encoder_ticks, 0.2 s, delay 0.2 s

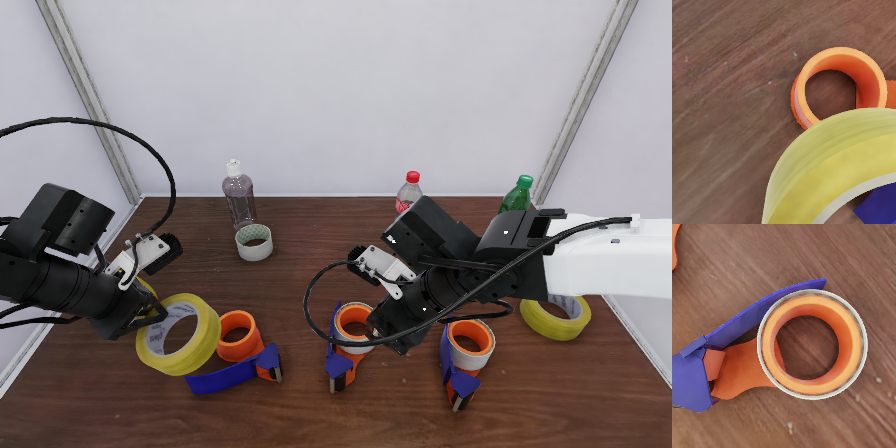R joints 55 94 70 -36 1 3, 235 -69 127, 30 39 -87, 79 -61 0, 69. L joints -23 63 47 -45 8 14, 239 277 142, 39 -32 -87, -63 -78 0, 18. Camera -80 6 575, 77 0 -63, 0 -100 0
2674,3122,2842,1643,2060,2077,69,1790,2767,2585,1534,2142,2208,18

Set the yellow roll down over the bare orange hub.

2674,3122,2842,1643,2060,2077,70,1759,2913,2657,1609,2127,2179,3
